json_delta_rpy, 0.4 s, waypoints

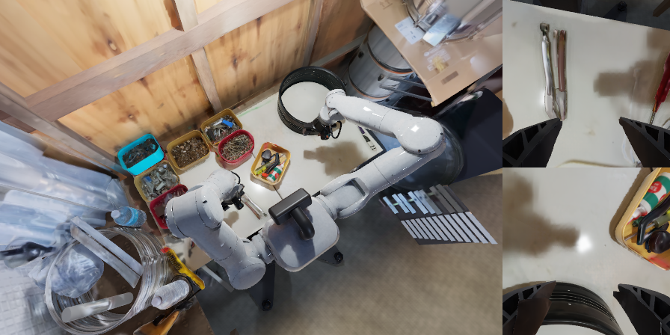R 305 -364 200, 6 12 -99, 46 88 14, 64. L 234 116 130, -13 -2 -99, -19 98 0, 56. Camera 27 151 1258, 26 -16 -95, -53 -85 0

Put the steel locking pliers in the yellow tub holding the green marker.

{"right": {"rotation": {"roll": 0.1, "pitch": 0.0, "yaw": 0.0}, "grip": 0.80}, "left": {"position": {"x": -30.2, "y": -70.0, "z": -76.2}, "rotation": {"roll": 0.3, "pitch": 0.5, "yaw": 0.0}}}
